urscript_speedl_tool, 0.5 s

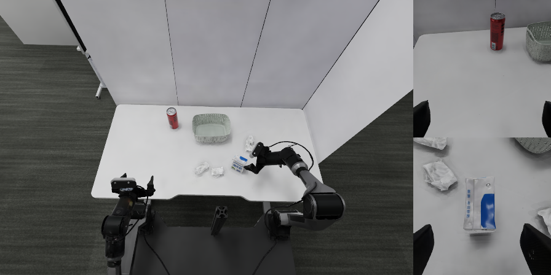R 227 927 419, -53 80 29, 49 2 87, 78. L -255 808 286, 5 48 88, 100 4 -8, 100. Camera 1069, 2 86 51, 100 -2 0

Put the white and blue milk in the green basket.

speedl(in_tool([-0.002, 0.011, 0.085, -0.02, 0.01, 0.03]), a=5) # right
rq_move(88) # right
speedl(in_tool([0.000, 0.000, 0.000, 0.00, 0.00, 0.00]), a=5) # left
rq_move(0) # left
